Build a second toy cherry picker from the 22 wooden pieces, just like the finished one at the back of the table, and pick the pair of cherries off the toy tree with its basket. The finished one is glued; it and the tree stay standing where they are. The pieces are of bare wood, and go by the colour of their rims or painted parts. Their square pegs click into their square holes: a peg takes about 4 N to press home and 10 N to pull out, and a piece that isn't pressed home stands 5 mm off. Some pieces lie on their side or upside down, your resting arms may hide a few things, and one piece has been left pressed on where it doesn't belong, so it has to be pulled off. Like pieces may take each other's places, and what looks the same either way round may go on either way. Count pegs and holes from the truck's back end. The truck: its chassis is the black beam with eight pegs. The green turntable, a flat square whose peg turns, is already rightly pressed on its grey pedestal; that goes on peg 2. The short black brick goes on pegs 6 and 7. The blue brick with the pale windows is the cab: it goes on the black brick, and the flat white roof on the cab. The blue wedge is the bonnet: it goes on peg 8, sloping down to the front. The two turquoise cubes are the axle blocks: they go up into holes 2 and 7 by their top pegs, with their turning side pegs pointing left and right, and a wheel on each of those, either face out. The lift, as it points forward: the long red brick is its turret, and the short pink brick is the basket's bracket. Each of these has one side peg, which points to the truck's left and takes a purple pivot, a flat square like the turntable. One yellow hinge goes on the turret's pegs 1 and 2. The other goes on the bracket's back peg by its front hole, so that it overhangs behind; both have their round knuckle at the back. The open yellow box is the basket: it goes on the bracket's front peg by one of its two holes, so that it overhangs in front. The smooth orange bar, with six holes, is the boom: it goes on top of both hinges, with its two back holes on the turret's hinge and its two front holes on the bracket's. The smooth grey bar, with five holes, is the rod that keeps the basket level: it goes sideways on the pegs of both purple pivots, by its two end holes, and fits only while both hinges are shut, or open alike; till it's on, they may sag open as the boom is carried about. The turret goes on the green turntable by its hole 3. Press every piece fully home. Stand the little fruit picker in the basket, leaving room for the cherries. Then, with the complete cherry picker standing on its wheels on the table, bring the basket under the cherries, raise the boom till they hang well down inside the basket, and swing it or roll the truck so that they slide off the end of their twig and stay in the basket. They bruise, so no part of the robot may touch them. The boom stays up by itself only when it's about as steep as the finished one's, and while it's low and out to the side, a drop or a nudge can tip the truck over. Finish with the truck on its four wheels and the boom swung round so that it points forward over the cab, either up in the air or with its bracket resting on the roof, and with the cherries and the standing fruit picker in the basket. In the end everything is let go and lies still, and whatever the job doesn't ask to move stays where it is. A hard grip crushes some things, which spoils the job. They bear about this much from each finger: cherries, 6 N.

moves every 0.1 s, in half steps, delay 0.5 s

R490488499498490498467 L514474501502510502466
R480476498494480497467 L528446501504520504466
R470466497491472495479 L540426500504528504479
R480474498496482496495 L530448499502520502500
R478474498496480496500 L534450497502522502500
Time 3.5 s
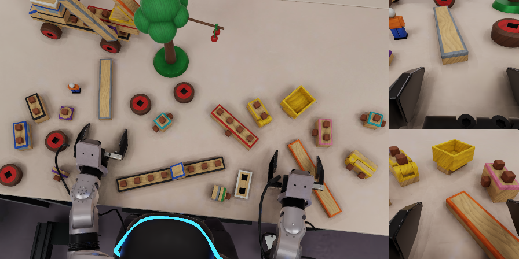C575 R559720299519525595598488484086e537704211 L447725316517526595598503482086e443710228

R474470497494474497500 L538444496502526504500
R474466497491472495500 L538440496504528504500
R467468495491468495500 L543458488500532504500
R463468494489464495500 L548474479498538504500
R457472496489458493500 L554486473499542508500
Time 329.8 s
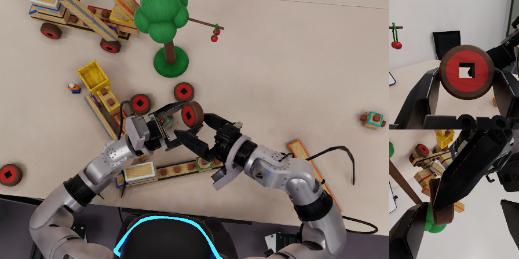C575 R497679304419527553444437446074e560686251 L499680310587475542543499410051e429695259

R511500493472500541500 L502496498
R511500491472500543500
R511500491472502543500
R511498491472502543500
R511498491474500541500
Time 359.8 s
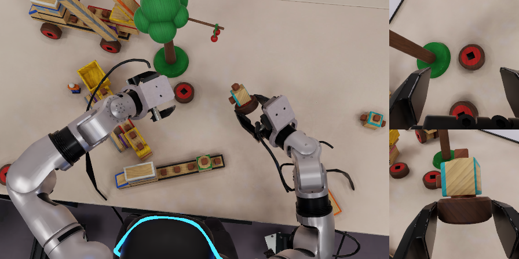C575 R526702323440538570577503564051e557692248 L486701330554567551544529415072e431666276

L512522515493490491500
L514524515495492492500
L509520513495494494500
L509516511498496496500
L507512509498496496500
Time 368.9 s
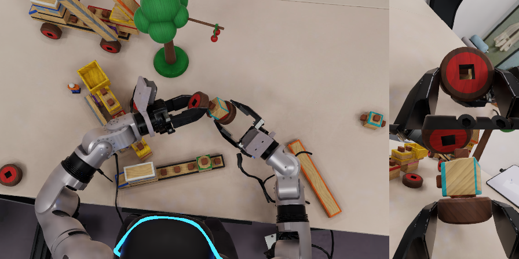C575 R514704318425501566561462569051e549701242 L502689319592505539533438429051e432690267

hold
L504504502502500498490
L507508505502500496490
L509510509503500494490
L505512508
L506512503
L506514499
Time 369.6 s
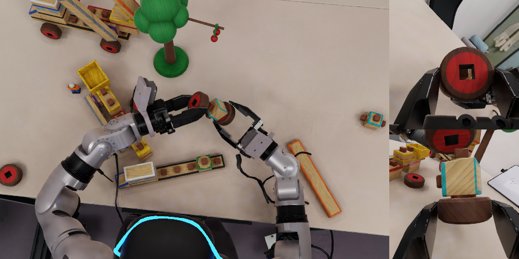C575 R513704318425501566561462570051e549702241 L503689319592505539533438429051e432691267

L510516499
L506512499
L504506500
L502504498
L502504498
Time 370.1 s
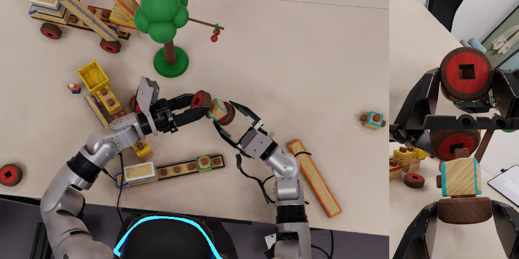C575 R513704318425501566561462570051e549702241 L504690320592501539531438428051e434692268

L502504498
L504502500
L506500501
L509498505
L511496505498504502490
L511496505497506506490
L510500499493512513490
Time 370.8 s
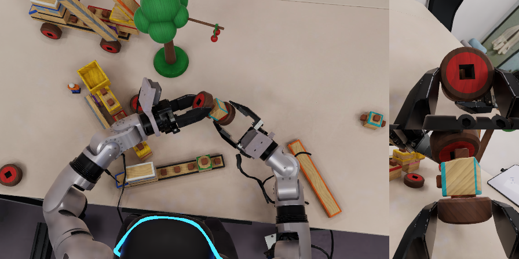C575 R513704318425501566561462570051e549702241 L505692320592501539531438428051e435693268

L510500495490518519490
L507500487489516515490
L506500483491510509490
L506500483494506503490
L509496485
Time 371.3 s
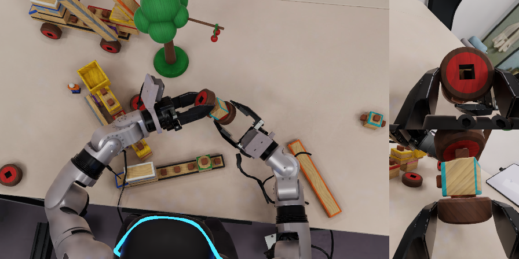C575 R514704318426501567562462569051e549702241 L506691322593505537532439428051e436691270

L507496489
L509498489505500506490
L509500487514494515490
L511502489518490520490
L511506491520488522490
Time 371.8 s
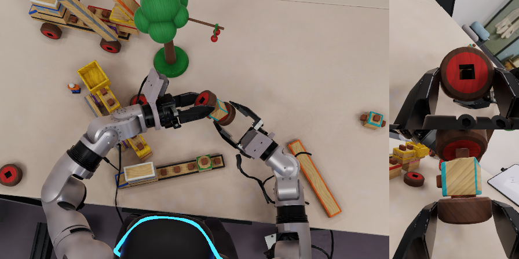C575 R514704318425502566560461570051e549702241 L506691321594514532533438429051e435687272

L509510493512494515490
L506514495505500508490
L502506500
L502506500
L502504500
